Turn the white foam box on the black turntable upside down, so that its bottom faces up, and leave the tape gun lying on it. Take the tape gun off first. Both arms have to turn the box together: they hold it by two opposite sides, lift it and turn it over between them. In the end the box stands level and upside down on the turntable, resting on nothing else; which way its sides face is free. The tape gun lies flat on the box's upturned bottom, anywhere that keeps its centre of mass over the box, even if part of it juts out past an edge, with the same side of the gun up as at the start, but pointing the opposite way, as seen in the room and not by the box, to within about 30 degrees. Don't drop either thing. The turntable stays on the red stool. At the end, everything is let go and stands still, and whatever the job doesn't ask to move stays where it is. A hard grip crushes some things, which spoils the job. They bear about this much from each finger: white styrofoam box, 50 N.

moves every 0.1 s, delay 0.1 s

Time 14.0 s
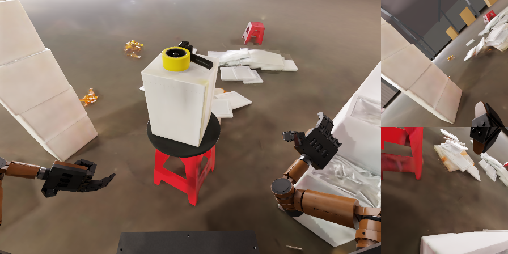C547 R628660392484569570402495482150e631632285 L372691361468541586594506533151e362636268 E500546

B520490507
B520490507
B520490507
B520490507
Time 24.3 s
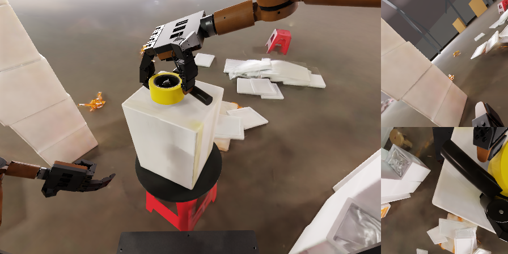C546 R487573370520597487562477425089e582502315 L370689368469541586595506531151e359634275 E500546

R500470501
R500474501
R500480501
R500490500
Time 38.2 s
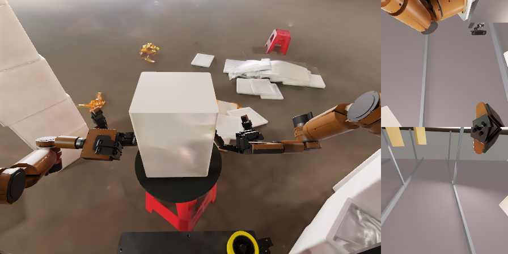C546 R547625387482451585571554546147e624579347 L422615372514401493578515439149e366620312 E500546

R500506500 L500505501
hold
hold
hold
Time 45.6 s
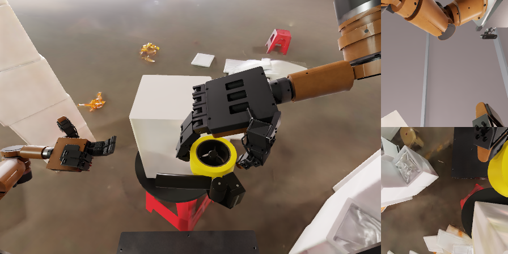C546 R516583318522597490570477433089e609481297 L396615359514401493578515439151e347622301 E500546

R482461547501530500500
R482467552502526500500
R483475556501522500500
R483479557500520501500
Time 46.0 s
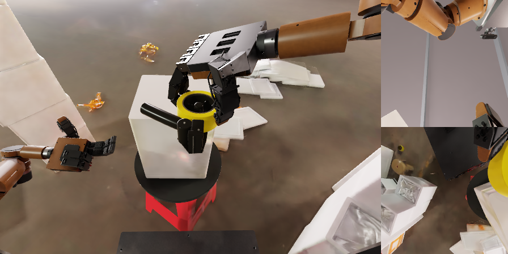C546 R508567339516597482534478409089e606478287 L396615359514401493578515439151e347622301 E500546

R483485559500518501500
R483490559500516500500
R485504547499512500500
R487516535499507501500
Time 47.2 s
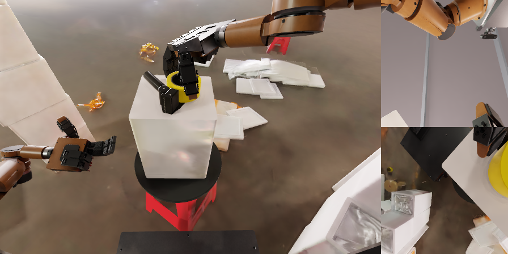C546 R498575371510597478506478403134e587489299 L396615359514401493578515439151e347622301 E500546

R500499500500500501508
R500500500
hold
hold
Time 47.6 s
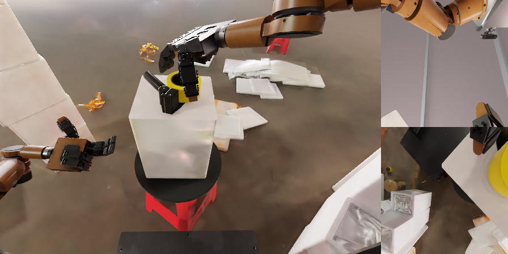C546 R498575371509597478506478403150e586489298 L396615359514401493578515439151e347622301 E500546

hold
hold
hold
hold
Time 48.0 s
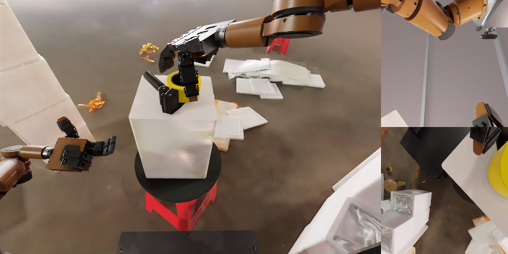C546 R498575371509597479506478403150e586489298 L396615359514401493578515439151e347622301 E500546

hold
R500490500
R501481499
R503467495
R506456492
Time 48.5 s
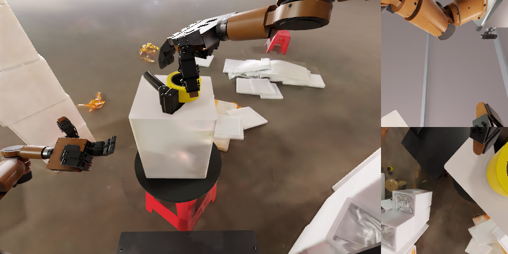C546 R499569370510597479506478403150e592487300 L396615359514401493578515439151e347622301 E500546

R519459486
R533466480
R545478482
R551489485
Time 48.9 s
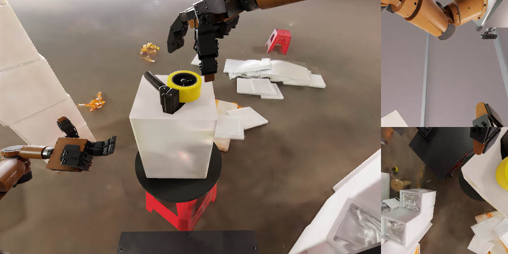C546 R510554364510597478506478403150e609481300 L396615359514401493578515439151e347622301 E500546

R540495490
R526496494
R512498497
R503499500
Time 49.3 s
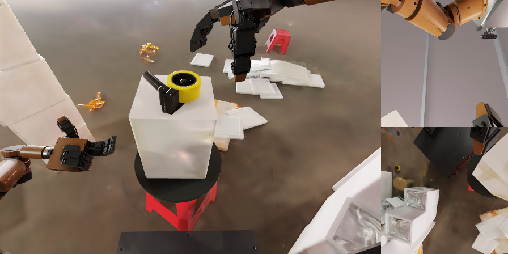C546 R525552360509597479506478403150e623478294 L396615359514401493578515439151e347622301 E500546

hold
hold
hold
hold
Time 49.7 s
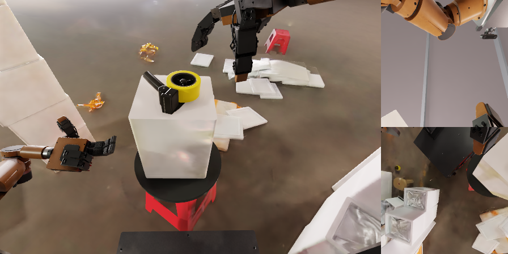C546 R525552360509597479506478403150e623478294 L396615359514401493578515439151e347622301 E500546

hold
hold
hold
hold
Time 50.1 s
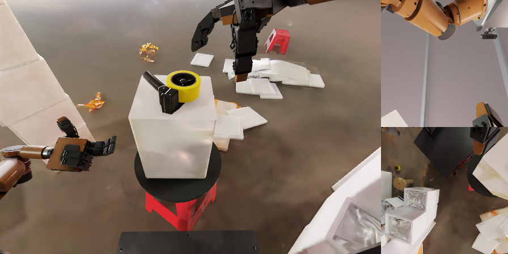C546 R525552360509597479506478403150e623478294 L396615359514401493578515439151e347622301 E500546

hold
hold
hold
hold
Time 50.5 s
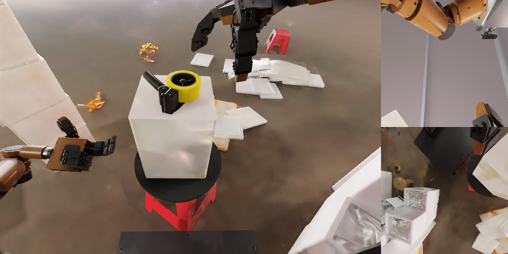C546 R525552360509597479506478403150e623478294 L396615359514401493578515439151e347622301 E500546

done
